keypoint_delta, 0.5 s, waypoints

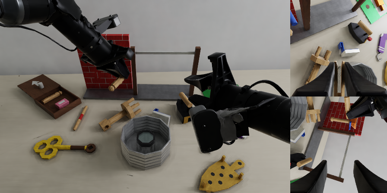R 95 244 327, -49 30 82, -24 -95 20, 38. L -66 273 445, 50 83 24, 79 -32 -52, 14. Camera 452, -1 62 78, 100 2 0

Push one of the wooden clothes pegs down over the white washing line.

R449525561488478504470492476 L575486511514481521540471512
